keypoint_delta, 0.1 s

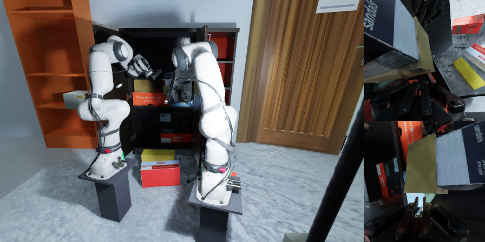R 15 246 1443, -4 40 92, 15 -90 40, 17. L -172 242 1520, 58 81 12, -44 44 -78, 3. Camera 921, 0 33 94, 100 -1 0

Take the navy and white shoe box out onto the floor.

R501484515499538485511463517 L503476516496511466526475533
